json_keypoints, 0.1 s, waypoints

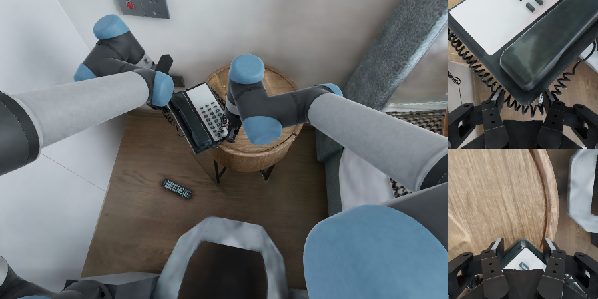R 539 14 636, 0 7 -100, -99 16 1, 52. L 624 241 648, -6 -33 -94, -99 15 1, 52. Camera 152 6 1343, 41 4 -91, 10 -100 0
{"right": {"points": [539.0, 5.4, 755.8, 574.1, 7.8, 635.6, 503.0, 19.5, 636.6]}, "left": {"points": [630.7, 280.2, 760.8, 588.3, 246.3, 647.9, 659.8, 235.7, 647.3]}}

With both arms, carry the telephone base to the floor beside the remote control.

{"right": {"points": [528.0, 18.8, 765.9, 565.2, 23.7, 646.4, 494.4, 34.7, 646.2]}, "left": {"points": [619.0, 286.3, 764.9, 576.3, 251.9, 652.3, 647.3, 240.1, 651.9]}}
